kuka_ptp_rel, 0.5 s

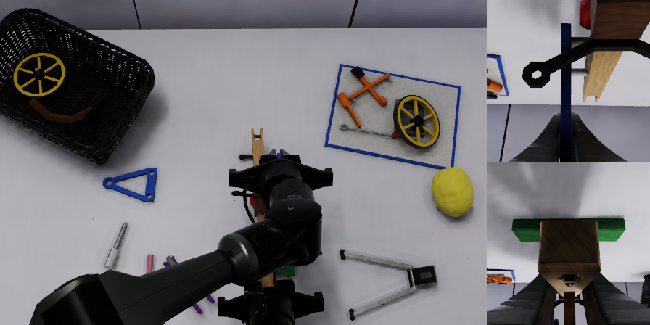R joints 78 110 -48 -78 45 -44, 230 -18 53, 71 4 -70, -6 100 0, 18. L joints -58 122 -90 53 48 93, 397 -35 106, 72 0 -69, -1 100 -1, 5. Camera 28 14 931, 40 0 -92, 1 -100 0

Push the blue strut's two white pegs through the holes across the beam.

R: PTP_REL {A1 0.14, A2 0.22, A3 -0.53, A4 0.41, A5 0.14, A6 -0.28}
R: GRIP(0.0)
L: PTP_REL {A1 -0.38, A2 1.20, A3 -2.36, A4 -0.67, A5 2.80, A6 -0.07}
L: GRIP(0.0)
